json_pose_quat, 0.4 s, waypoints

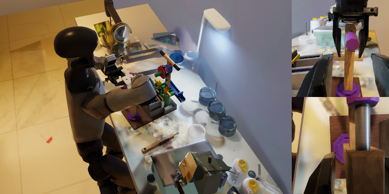R 169 -11 113, -7 40 -91, 98 19 1, 33. L 150 86 146, 22 -97 10, -98 -22 0, 36. Camera -43 -771 1028, 22 63 -75, 94 -33 0
{"right": {"position": [0.169, -0.011, 0.113], "rotation": [0.158, -0.623, -0.754, -0.136], "gripper": 0.033}, "left": {"position": [0.150, 0.086, 0.146], "rotation": [0.464, 0.524, -0.418, 0.579], "gripper": 0.036}}

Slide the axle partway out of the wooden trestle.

{"right": {"position": [0.172, -0.024, 0.162], "rotation": [0.157, -0.622, -0.755, -0.136], "gripper": 0.034}, "left": {"position": [0.152, 0.073, 0.148], "gripper": 0.030}}
